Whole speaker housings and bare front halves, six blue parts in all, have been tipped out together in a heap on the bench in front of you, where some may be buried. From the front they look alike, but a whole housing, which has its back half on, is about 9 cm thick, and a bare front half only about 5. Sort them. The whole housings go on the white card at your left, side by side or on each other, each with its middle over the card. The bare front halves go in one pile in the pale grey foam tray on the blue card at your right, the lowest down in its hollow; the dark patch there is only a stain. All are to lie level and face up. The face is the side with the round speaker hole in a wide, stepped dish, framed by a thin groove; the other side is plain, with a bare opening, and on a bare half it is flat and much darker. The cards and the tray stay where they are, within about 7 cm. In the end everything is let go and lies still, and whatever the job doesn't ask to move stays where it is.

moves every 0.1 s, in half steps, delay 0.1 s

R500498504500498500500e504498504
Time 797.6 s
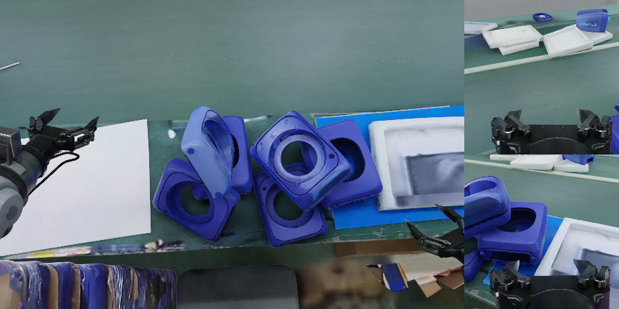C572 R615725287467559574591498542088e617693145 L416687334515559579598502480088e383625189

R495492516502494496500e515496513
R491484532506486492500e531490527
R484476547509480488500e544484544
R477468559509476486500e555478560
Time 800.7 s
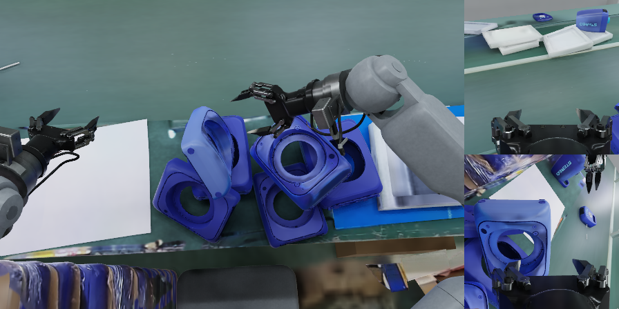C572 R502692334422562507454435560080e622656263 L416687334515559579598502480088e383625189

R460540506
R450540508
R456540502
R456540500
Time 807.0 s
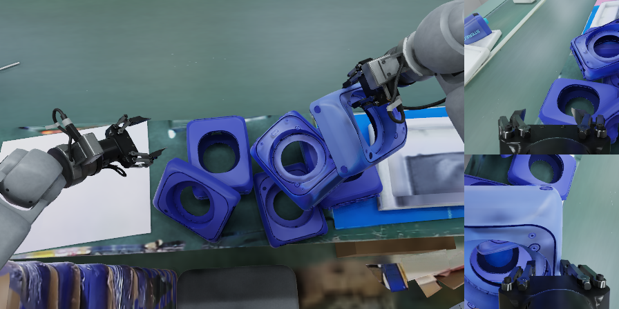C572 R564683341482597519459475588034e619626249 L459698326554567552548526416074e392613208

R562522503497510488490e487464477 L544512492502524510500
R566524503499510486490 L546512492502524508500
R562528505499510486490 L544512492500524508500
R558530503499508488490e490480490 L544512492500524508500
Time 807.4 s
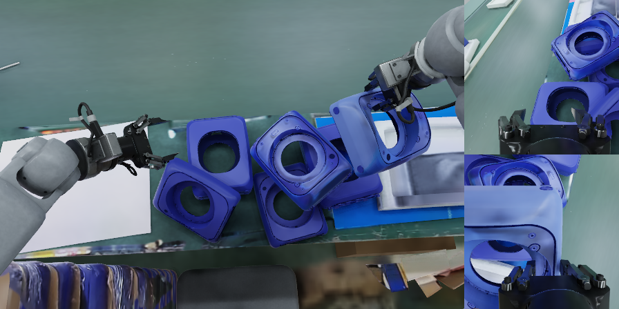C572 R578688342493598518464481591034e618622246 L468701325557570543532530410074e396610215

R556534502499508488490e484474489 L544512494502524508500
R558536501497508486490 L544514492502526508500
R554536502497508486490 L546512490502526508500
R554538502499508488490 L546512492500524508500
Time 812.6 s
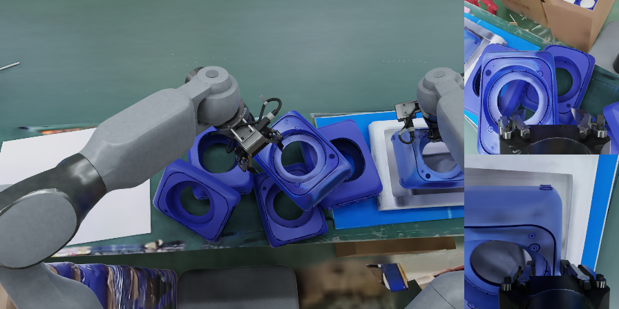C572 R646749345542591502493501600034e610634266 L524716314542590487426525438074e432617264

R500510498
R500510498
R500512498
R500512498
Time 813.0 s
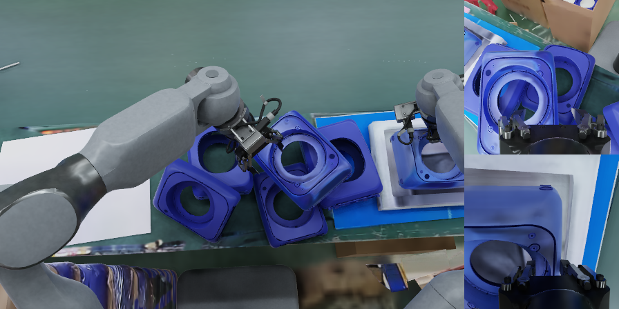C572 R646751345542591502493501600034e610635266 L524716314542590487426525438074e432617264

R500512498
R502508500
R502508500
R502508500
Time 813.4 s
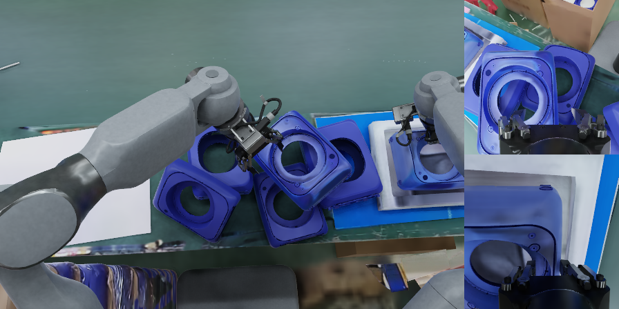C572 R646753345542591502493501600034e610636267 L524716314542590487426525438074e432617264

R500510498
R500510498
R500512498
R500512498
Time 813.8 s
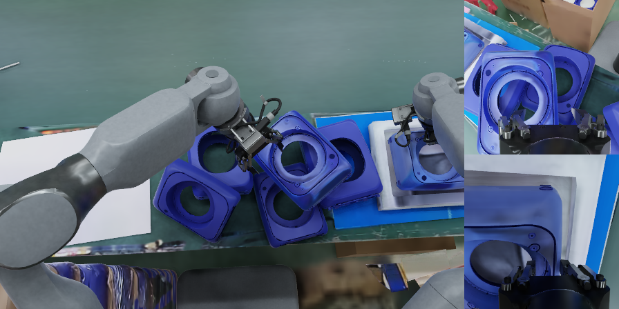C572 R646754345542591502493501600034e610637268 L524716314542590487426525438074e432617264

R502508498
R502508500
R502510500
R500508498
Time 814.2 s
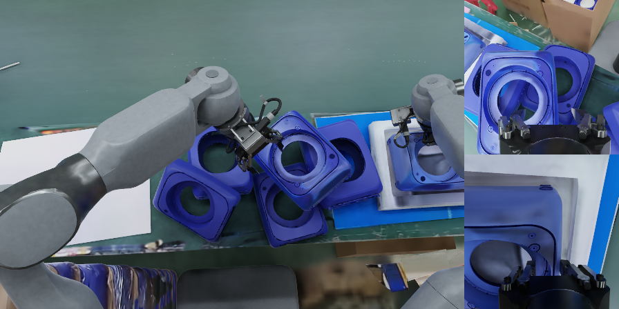C572 R646756345542591502493501600034e609638268 L524716314542590487426525438074e432617264

R500506500
R500508500
R502508500
R500508500
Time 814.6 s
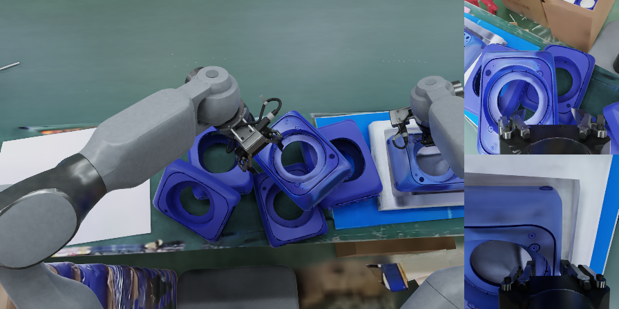C572 R646758345542591502493501600034e609639268 L524716314542590487426525438074e432617264

R500500500
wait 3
R500502500500500500516
R500502500500500500516
R500500500500500500514
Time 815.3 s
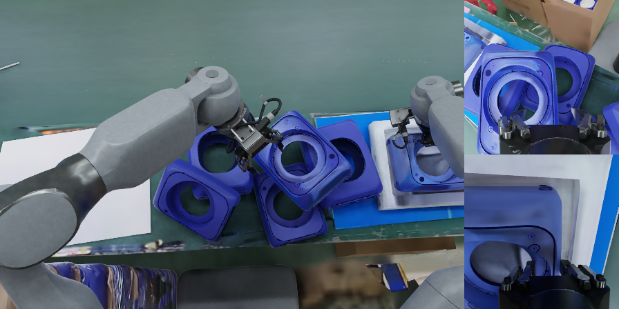C572 R646758346542591502493501600039e609639269 L524716314542590487426525438074e432617264

hold
hold
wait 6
R488472499
R474446499
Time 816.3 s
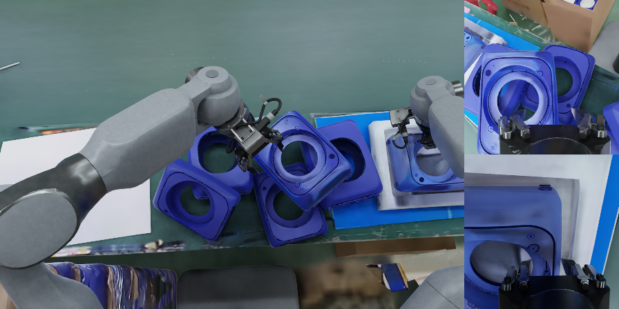C572 R646757345542591502493501600049e609638268 L524716314542590487426525438074e432617264

R470416503
R474404501
R482414501
R486432499
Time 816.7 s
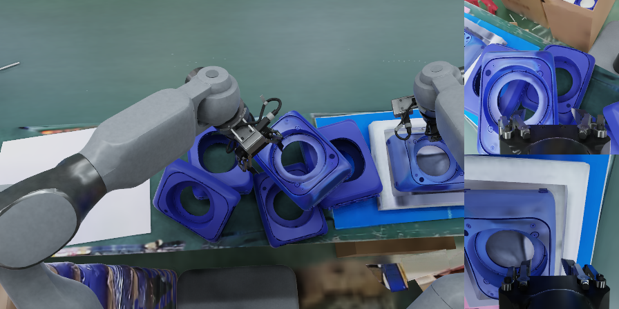C572 R641741346542591502493500600049e608630264 L524716314542590487426525438074e432617264

R494466496
R498488500
hold
hold
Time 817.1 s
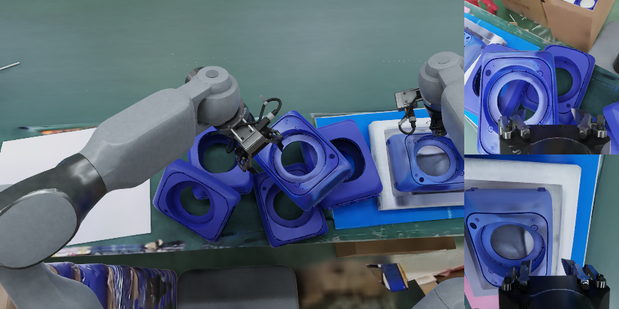C572 R639734346542591503493500600049e608627262 L524716314542590487426525438074e433618264

hold
L512526497
L522554493
L521556487500498500500
L521556489e499532524
L522554491e501538528
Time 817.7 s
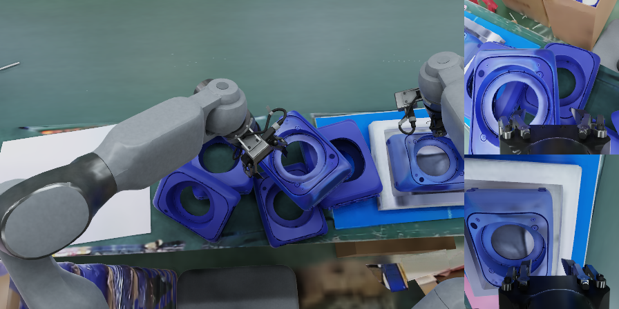C572 R639734345542591503493500600049e608626262 L528725313542590488426526438074e435620267

L527550487
L516528495
L512522497
L512524499e493530518
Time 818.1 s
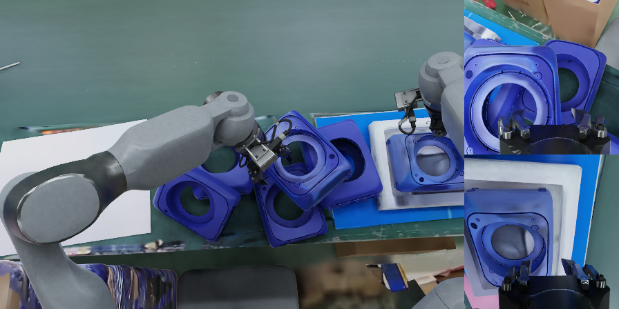C572 R639734345542591502493500600049e608627262 L531733312542590487426526438074e435626271

L512526497e489536520
L512518495
L510514498
L508512500
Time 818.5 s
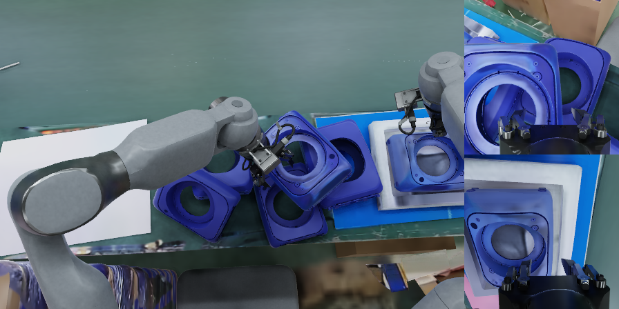C572 R639734345542591502493500600049e608627262 L533738311542590487426526438074e435630274

L508512500e491526512
L506512500e487530511
L510512498
L506506500
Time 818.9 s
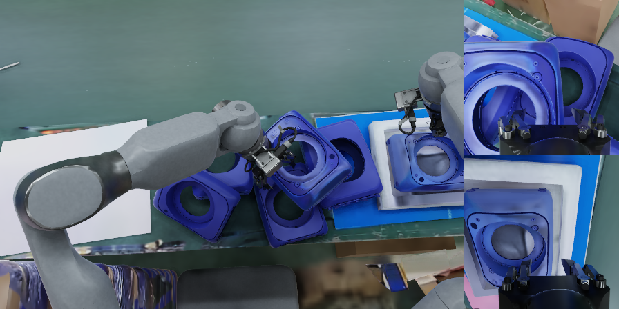C572 R639734345542591502493500600049e608627262 L535741311542590487426526438074e434634276

L502502502500500498460
L502498504500500498460e494510502
L502498504500500500460
L500498504500498500460
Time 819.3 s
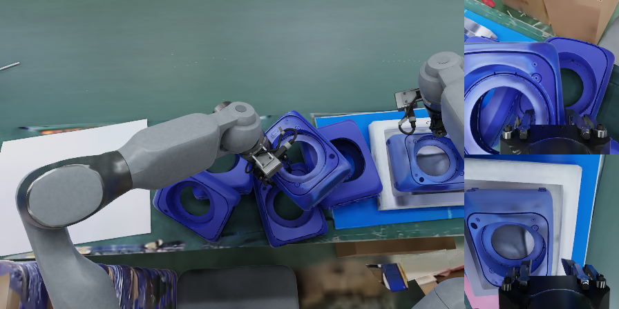C572 R639734345542591502493500600049e608627262 L535741310542590487426526438039e434635276

L500498504502498500467
L500498504502500500468
L500498502500500500468
hold
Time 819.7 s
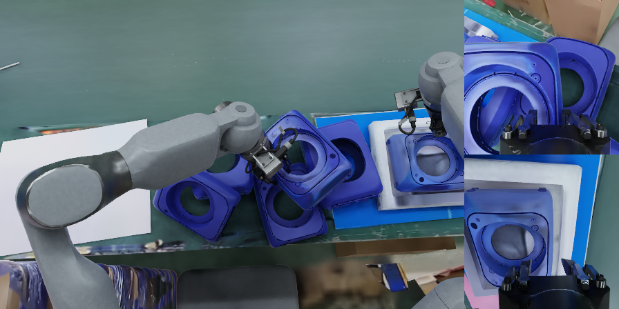C572 R639734345542591502493500600049e608627262 L535741310542590487426526438034e434636276

hold
hold
hold
L500480502
L500460500
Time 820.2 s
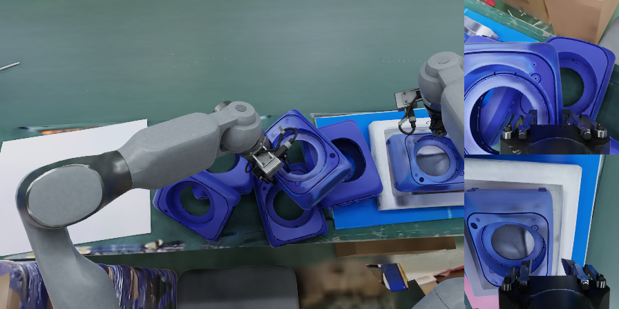C572 R639734345542591502493500600049e608627262 L535741310542590487426525438034e433635276

L504436502
L504422504
L504420506
L502420506e485480483
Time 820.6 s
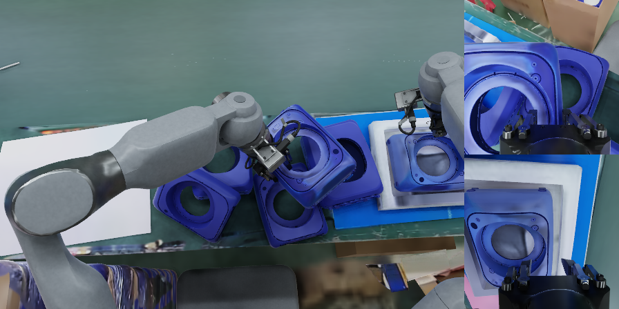C572 R639734345542591502493500600049e608627262 L535730310542590486426525438034e432631273

L502420504502498498490e485482483
L502418504
L502444504
L484452505500490498490
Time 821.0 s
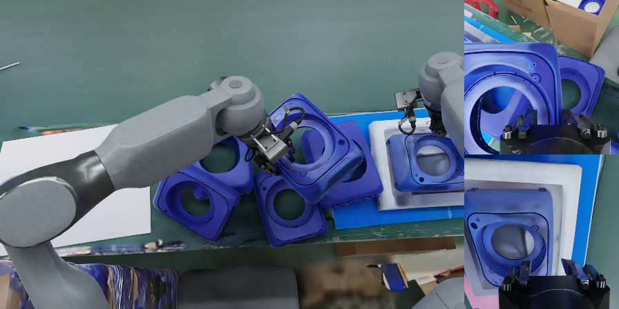C572 R639734345542591502493500600049e608627262 L534716310542590487427525437034e429627270

L464450500498482500490
L446458502498476500490
L438478499496472500490
L432500499496470500490
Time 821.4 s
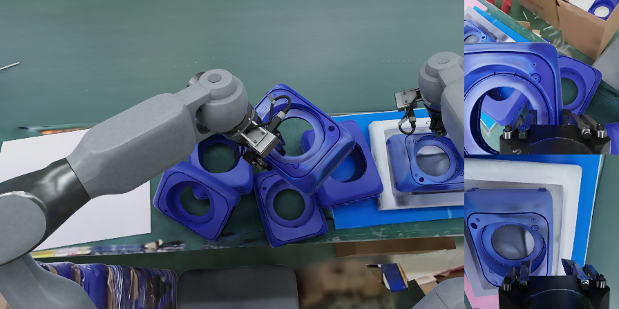C572 R639734345542591502493500600049e608627262 L526708311544590491437524427034e422623264

L432506497496470500490
L432508495496470500490
L432510497496470500490
L432508497496470500490
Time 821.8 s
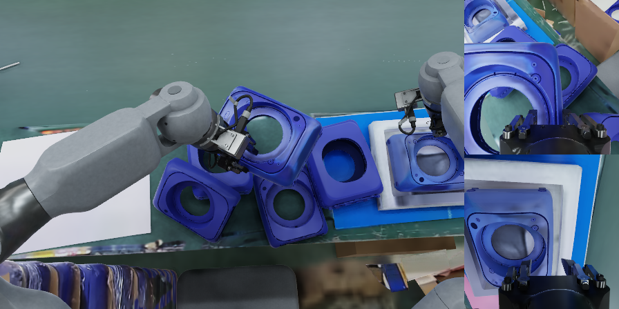C572 R639734345542591502493500600049e608626262 L512709311544590499455521413034e410623256

L434508497496472500490e456494452
R494500496500492500524 L434508497496472500490e458494450
R486498491502484498524 L432510499496470500490
R481498487504480498516e505472470 L432510499496468500490
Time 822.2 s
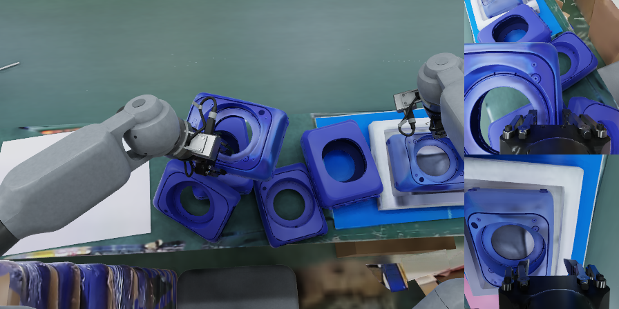C572 R639734345543590504489500599062e608625261 L498712311544590505475518405034e401624247

R479500483502478498500 L432510497496470500490
R481498483500476498500 L434508497496470500490
R477498485502474498500 L434508499496470500490e478488447
R477500483504476498500 L434508499496470500490e484480445
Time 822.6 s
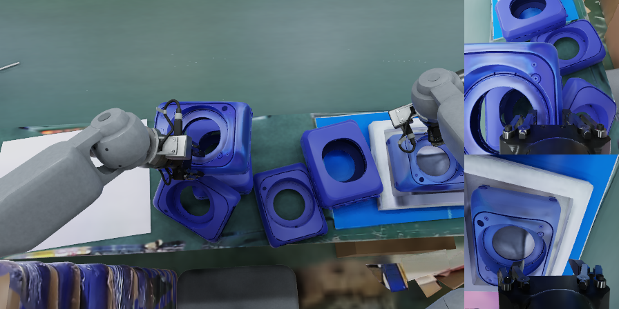C572 R635733343543589513473499596072e609621255 L483714311542590512498514401034e392626238

R475500481502476498500 L428508501498470500490
R475500481502474498500 L430510501498470500490
R475500483502474498500 L434510499496470500490e490486454
R475500481502476498500 L434508499496470500490e502474454
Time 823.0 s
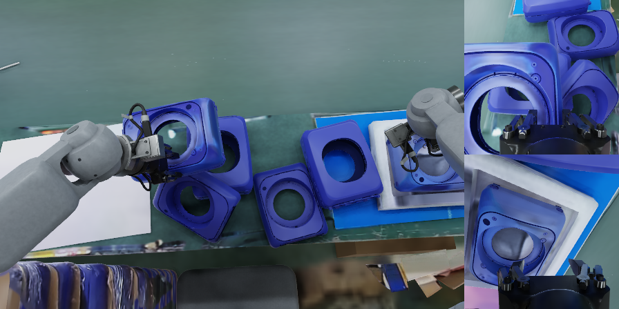C572 R630733340541588523456497590072e612617248 L469716311539590518520511403034e387626228

R475498483502476498500 L428508501496470502490
R475500483502474498500 L430508501496470500490
R475500485502474498500 L432508501496470500490e500486460
R475500483502476500500 L432508501496470500490e510472462
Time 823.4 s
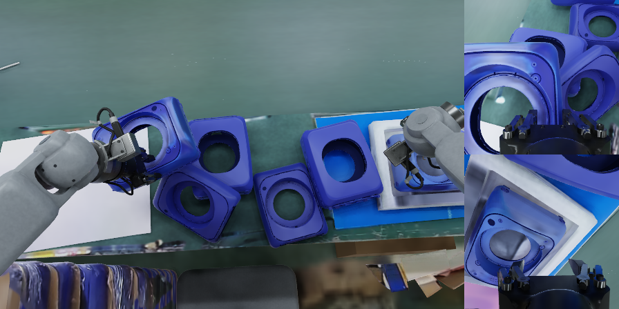C572 R625732338538587532440497580072e614615241 L455719311534591523541507409034e386624220

R475498483504476500500e520500463 L428508501498468502490
R477500483504476498500 L428510501496468502490
R475502483502476498500 L434510501496470500490e511478474
R473500483502474498500 L432508503498470500490e523464477
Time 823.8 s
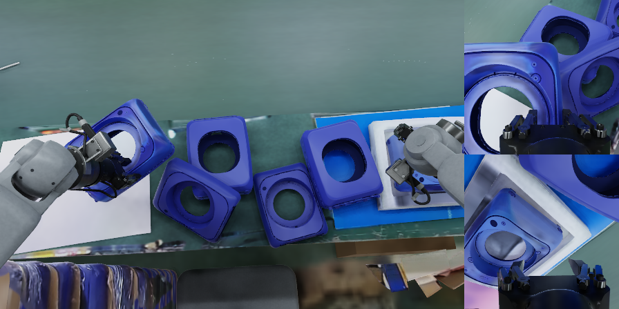C572 R621732335533585540427497568072e617614235 L441721311528592526561504421034e385622213

R475498483502474498500 L422506503498468504490
R475500483502476498500 L426508503496468502490
R475498485502476500500 L430508505496470500490e520472491
R473500483502476500500 L428508505496470500490e532462495
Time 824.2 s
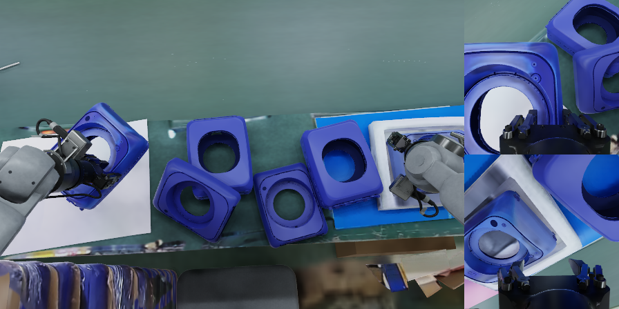C572 R616731332527584547415498553072e619613228 L427724311522593529577502436034e388618210

R475498485504476498500 L422506503496468504490
R473500483502474498500 L424508503498468502490
R475500483502476498500 L428508503498470502490e530470507
R475498483504476498500 L428508503496468500490e543458518
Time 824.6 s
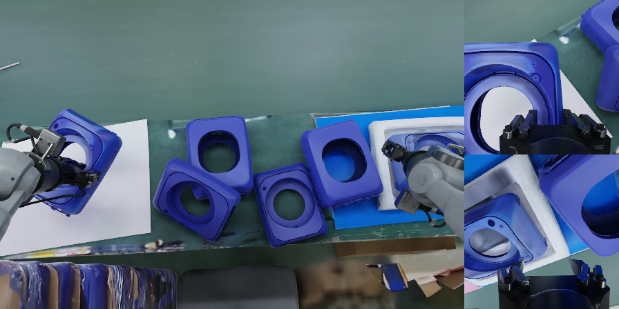C572 R611731329520582553407498536072e620612222 L413726311515594530589500455034e391614209

R473498483502476500500 L420508500496468504490
R475500483502476500500 L420512500496468504490
R477498487504476498500 L426512501494470502490e535476532
R475500483502476498500 L426510503496470502490e544470542
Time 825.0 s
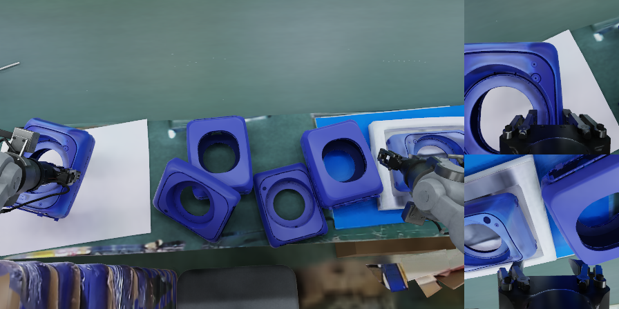C572 R607730326511581558402500519072e621612216 L399728311508595529597499476034e396609212

R473498483502474498500 L420510500496468504490
R475498485502474498500 L422516499494468502490
R477498485502476498500 L426518499494470502490e532490551
R477496485504476498500 L432530501496474502490e537490564
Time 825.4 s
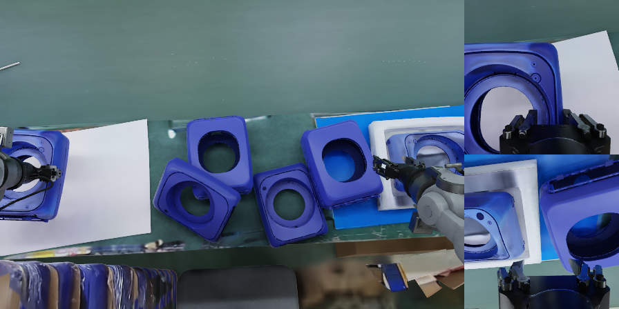C572 R601730323501580560400501500072e621611212 L385731311502596527600498499034e401607219

R477496483504476498500 L436540497496476504490
R486498489502486500500 L460530496498486502490
R488498493500490500500 L478530499498494502490e526502545
R484496493502486498500 L484534503500494502490e534502556
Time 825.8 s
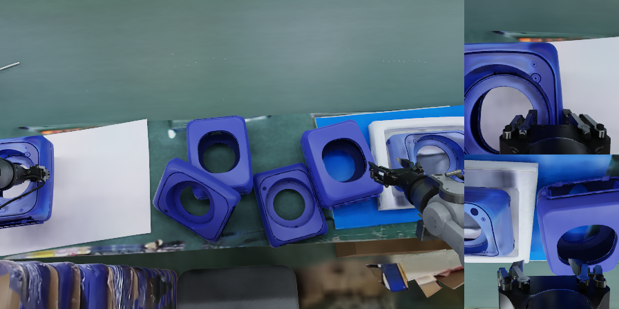C572 R598729321494579561401502487072e621611208 L376737311498597525599499512034e405607229

R486496493502486498500 L478538495498494504490
R490498494502492500500 L482526493
R492498496502494500500 L490520502e519504533
R490498496500492500500 L494518502e526504537
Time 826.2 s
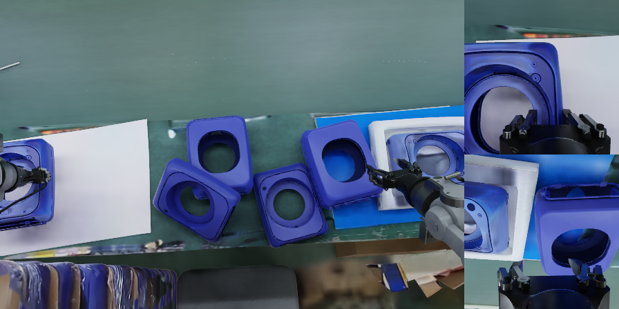C572 R596729320490578561402504479072e621610207 L374744311497597524599499515034e408608236

R492498496500492500500 L494518496
R496498498 L494514498
R496498498502496500500 L496512500
R496496500 L496510502500498500490e517504523
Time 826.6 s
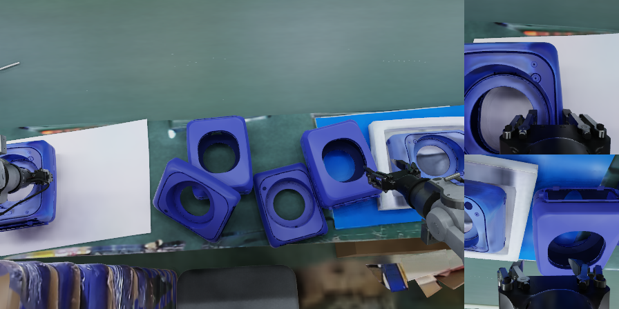C572 R594729319487578561403504475072e620610207 L373747311496597524599500515034e411609241

R494498498500496500500 L498508502e521502525
R494498498500494500500 L494508500
R496498498 L494510500
L496506500
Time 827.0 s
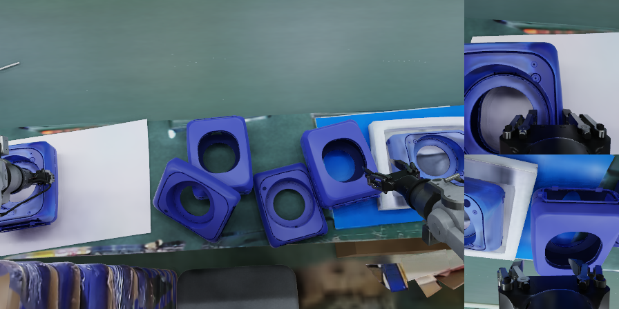C572 R594729318485578561404504472072e620610206 L373749311497597524599500516034e413610244

hold
L496498502e508498506
L496498502e508498506
L496498502
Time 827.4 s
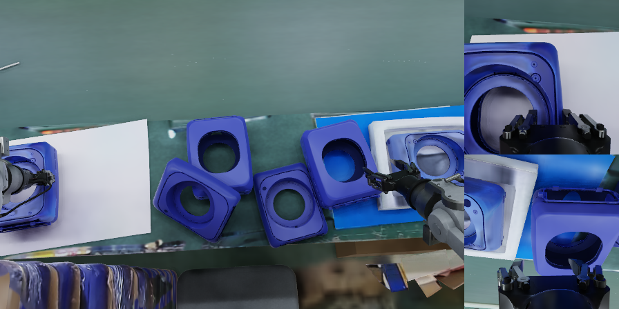C572 R594729318485578561404504472072e620610206 L373750311497597524599499516034e413610245

hold
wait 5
L502512502500502498490
L502526506502502496490
L502530502
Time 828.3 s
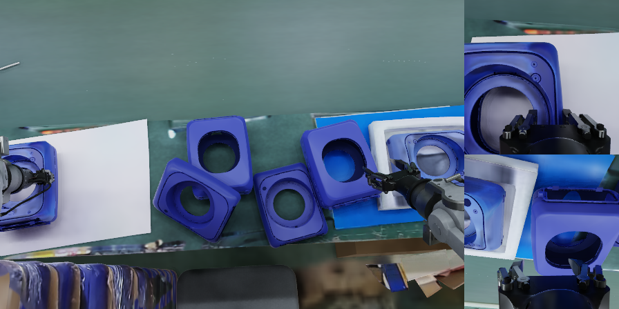C572 R594729318485578561404504472072e620610206 L373751312497597525599499515034e413611246

L504524498
L502512500500500498516
L502506500500500498516
L502502500500500500513
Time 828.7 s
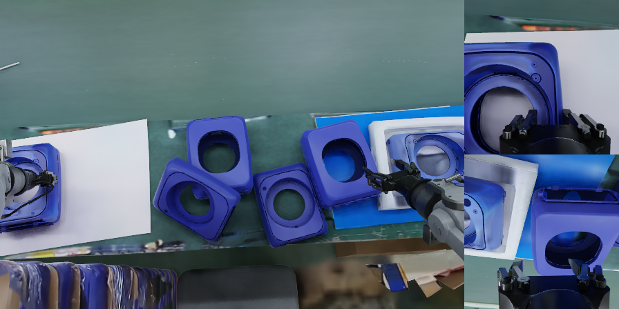C572 R594729318485578561404504472072e620610206 L373754312498597525599498515040e411613247

L504504498
L504504496
L504504496
L504502496
L502472490
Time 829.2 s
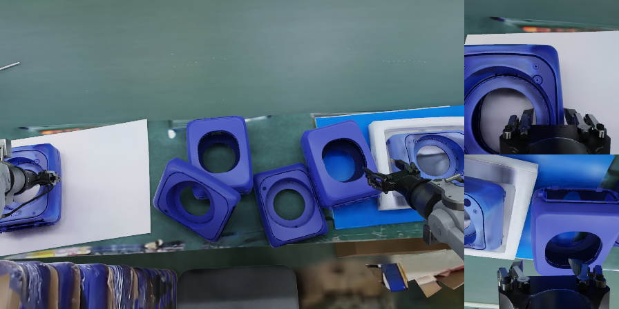C572 R594729318485578561404504472072e620610206 L372754312498597525599498515048e411613246

L503442484
L499410488
L499398488
L496408492
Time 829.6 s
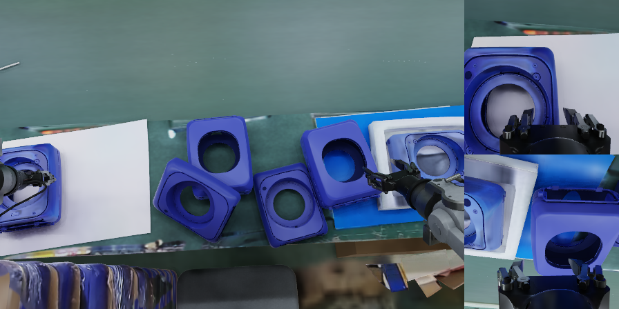C572 R594729318485578561404504472072e620610206 L373742309499597525599498515048e415607241

L496424494e549466486
L498460496e538482504
L494486498
L496500498
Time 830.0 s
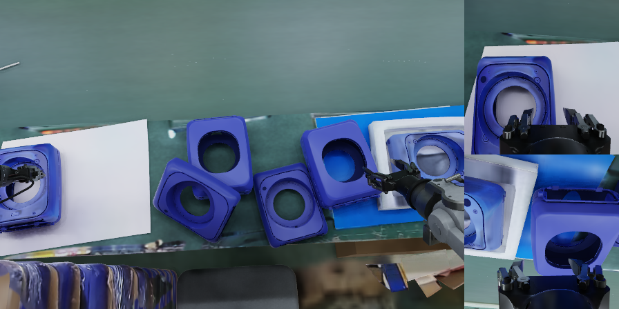C572 R594729318485578561404504472072e620610206 L373730309498597525599498515048e422601237

hold
hold
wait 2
R497526516500500504489
R495552530500502508489
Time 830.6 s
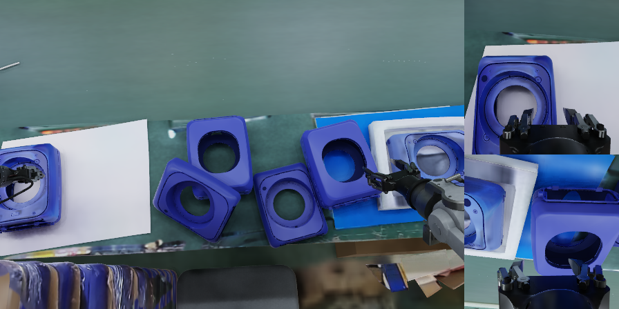C572 R593729319485578561404503472071e621611207 L373730308498597525599498515048e422601237

R499556530500504508492
R497550534
R492548538
R490546536
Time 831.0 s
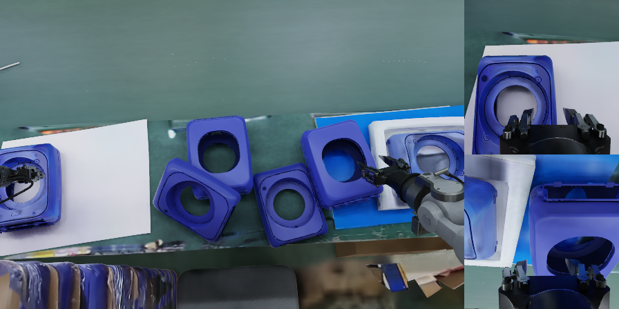C572 R592740325483577561404500473062e627619216 L373730308498597525599498515048e422601237

R497526522
R497520518
R497522520
R497526518
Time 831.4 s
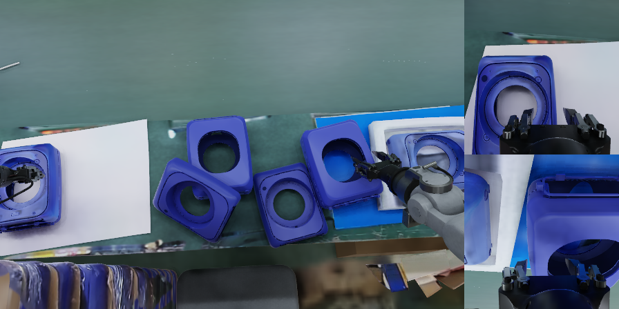C572 R591745330483577561404500473062e630625223 L373730308498597525599498515048e422601237

R499520514
R499514512
R500512510
R500510508
